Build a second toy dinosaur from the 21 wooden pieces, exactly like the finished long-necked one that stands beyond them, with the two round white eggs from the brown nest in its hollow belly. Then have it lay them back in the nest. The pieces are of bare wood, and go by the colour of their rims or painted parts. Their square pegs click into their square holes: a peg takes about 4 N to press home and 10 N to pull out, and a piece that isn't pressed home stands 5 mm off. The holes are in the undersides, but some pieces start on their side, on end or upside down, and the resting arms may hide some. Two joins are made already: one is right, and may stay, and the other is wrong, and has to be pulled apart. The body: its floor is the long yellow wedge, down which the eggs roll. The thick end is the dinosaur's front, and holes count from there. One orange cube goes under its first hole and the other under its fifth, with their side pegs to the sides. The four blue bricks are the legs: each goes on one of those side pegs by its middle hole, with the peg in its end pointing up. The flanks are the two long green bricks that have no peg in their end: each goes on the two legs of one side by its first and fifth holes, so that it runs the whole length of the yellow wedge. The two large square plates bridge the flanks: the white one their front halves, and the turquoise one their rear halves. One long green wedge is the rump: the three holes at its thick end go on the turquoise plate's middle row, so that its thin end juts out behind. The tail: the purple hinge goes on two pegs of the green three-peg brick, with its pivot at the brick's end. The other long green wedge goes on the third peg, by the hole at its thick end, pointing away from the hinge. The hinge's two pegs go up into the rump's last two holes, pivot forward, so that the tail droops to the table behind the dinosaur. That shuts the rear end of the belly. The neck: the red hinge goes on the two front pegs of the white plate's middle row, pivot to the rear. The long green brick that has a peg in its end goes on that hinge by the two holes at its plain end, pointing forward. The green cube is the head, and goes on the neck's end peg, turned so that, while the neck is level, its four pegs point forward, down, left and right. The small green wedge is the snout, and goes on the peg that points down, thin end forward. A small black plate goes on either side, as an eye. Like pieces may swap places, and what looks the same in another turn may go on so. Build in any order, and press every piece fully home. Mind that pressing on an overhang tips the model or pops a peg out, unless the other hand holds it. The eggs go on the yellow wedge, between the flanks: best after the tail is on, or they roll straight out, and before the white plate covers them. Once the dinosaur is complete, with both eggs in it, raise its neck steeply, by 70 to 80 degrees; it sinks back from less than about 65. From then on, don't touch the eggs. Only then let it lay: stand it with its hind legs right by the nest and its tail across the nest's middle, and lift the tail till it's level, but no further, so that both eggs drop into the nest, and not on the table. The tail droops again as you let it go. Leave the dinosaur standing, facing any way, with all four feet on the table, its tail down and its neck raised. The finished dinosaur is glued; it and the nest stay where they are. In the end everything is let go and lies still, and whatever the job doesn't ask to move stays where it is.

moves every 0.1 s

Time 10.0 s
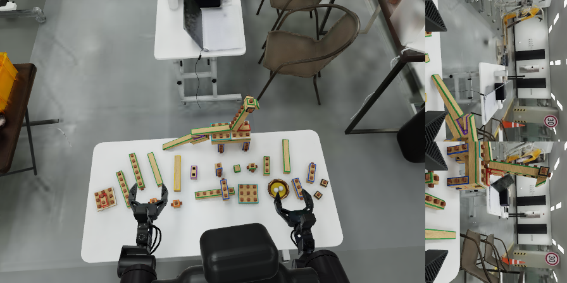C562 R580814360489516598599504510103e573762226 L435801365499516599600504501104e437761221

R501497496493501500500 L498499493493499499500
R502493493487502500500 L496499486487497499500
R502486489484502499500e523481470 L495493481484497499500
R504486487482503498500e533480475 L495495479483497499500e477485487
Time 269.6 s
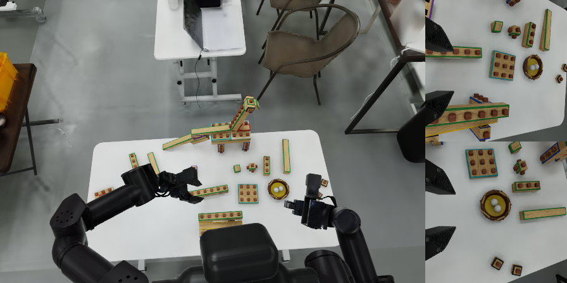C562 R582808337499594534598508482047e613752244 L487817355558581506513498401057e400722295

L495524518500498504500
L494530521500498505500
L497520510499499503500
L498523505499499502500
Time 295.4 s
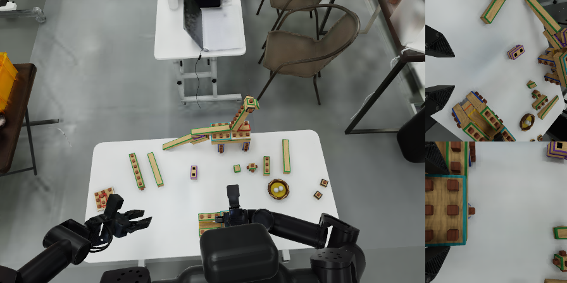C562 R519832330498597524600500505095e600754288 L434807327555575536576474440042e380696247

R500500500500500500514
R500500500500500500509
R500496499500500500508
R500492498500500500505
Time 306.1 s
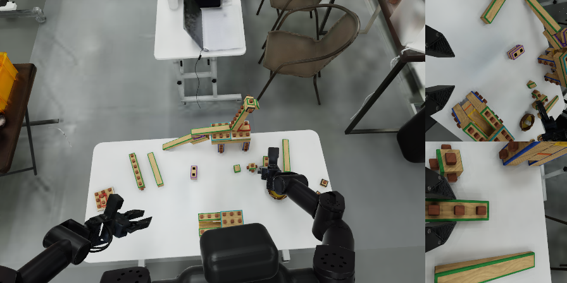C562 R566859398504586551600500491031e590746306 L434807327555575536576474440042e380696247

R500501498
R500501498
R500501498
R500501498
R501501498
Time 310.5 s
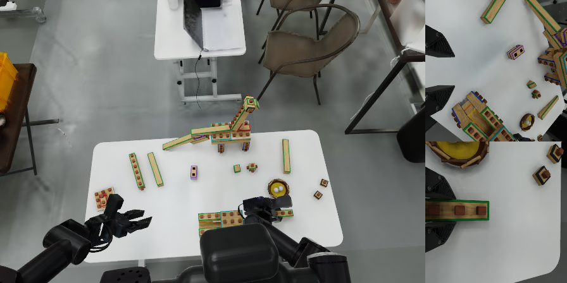C562 R576858339552586503505500400031e577766276 L434807327555575536576474440042e380696247

R499507501
R499503502
R499500502e503498506
R499500502e503498505
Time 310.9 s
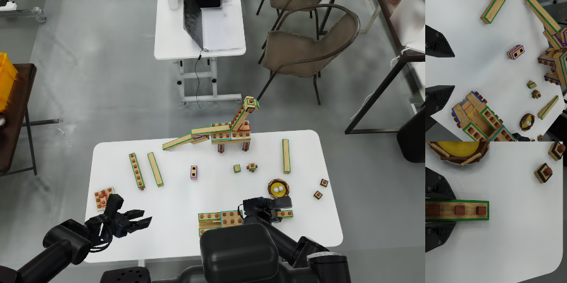C562 R576859339552586502504500400031e577766277 L434807327555575536576474440042e380696247

R499500503
R499500502
R499500502
R499500502
R499500502
R499500502
R499500501 L508507510500496501500
R499500500 L516514521500493503500
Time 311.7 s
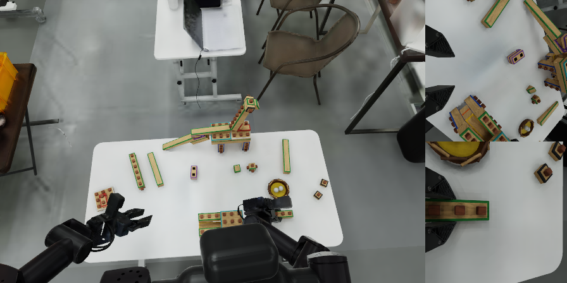C562 R576859339552586502504500400031e577766278 L435809330551577539579475444042e380698249

R498500500500500500490 L522515522500494502500
R498500500500500500517 L523513523500495502516
R499500500500500500517 L522515525499493503516
R499500500500500500516 L524515528500493503512
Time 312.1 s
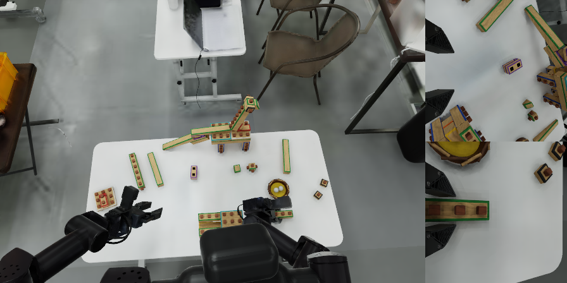C562 R576859339552585502504500400043e577766278 L442816340543579543585479453055e381706258

R499500501500500500507e502498507 L518510518500496502505
R492489501e505497508 L517510517500496502500
R488476505 L517514523500493503500
R483472506 L524515527499493503500
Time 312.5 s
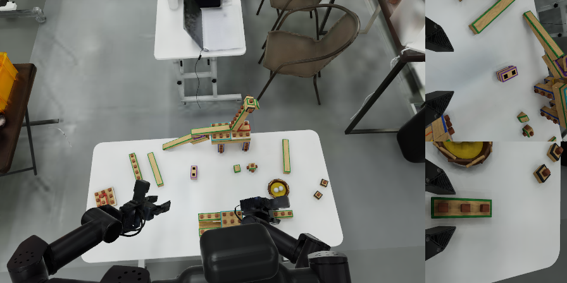C562 R572855338551586502504500400047e579764281 L448821348536581546590483461057e384714267

R489482504 L518510518499496502500
R495480500501497499537e523469557 L518509519500496501500
R500472504506493499537e525472541 L517514523500494503500
R500473501509491502528 L524516526500493503500
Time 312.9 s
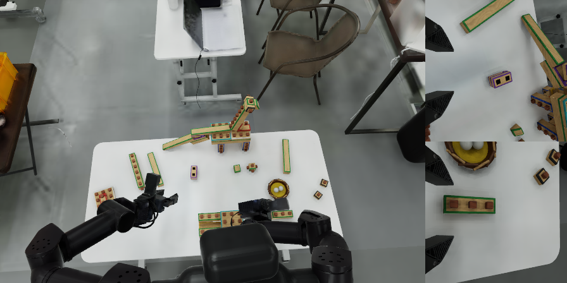C562 R569848335548587507507504400076e587756295 L454826357528583548594486469057e389721275

R497485496505495503512 L519511517500496502500
R498491492504495504500 L518511516499496502500
R498491490506494506500 L517515522499493503500e523525517
R498493483507493507500 L525516526500493503500e529529520
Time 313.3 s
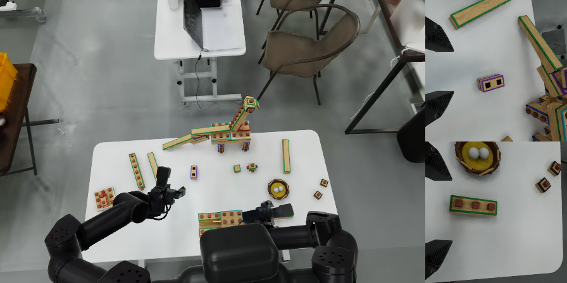C562 R568844333542589517514512402083e594753295 L459831365521584549596490476057e395728283

R499496486504495504500 L519512515499495501500
R496496486502496505500 L518513514499495501500
R491492489503494507500 L516516522500493503500
R490491485503493509500 L525517525499493503500
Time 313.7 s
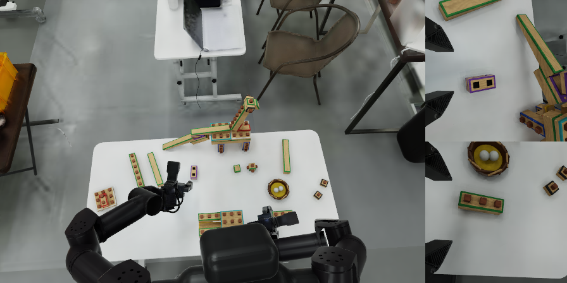C562 R565841328531591527522521405083e602753289 L466838374512586550599494486057e407737290

R494494490502496506500e517502475 L519511516499495502500
R492494489501496506500e516502473 L518510518500495502500
R488493488501495508500 L517514523500493503500
R485490486501494510500 L525515526499492503500
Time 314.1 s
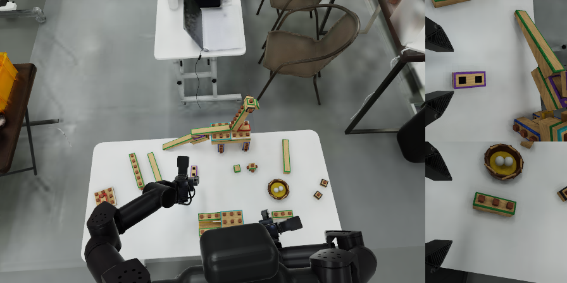C562 R560838324519593531527526407083e609752281 L472843382504587550600499495057e418742297

R491493492500497507500 L518509518500495502500
R485491491500495509500e516495478 L510502508
R475486490501491513500e521491473 L500500502
R472484483499491516500
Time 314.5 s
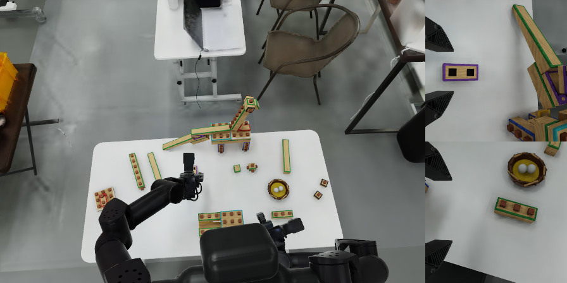C562 R551834320501595533532531411083e616749273 L476845385501586550600500498057e425744300

R472483485499491516500
R471482490499491516500
R470482491499491515500
R484487497500495509500
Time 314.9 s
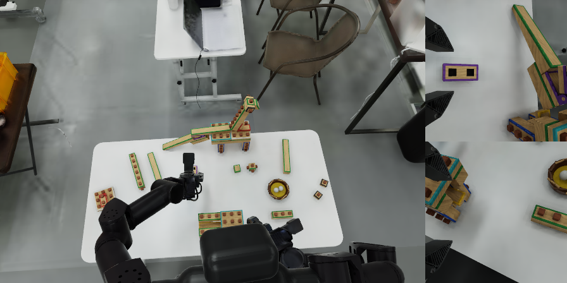C562 R540827315477593529536536414083e624743269 L476845385501586550600500498057e425744300

R483488496500495509500
R473486494499493513500
R481488497499495510500
R482488500499496509500
